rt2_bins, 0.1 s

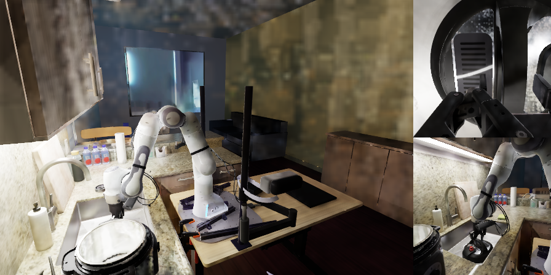R 485 -39 91, -1 0 -100, 40 92 0, 56. Camera 448 1038 834, -40 -89 -24, -91 41 0

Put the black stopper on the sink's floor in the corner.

0 128 128 128 128 128 128 94
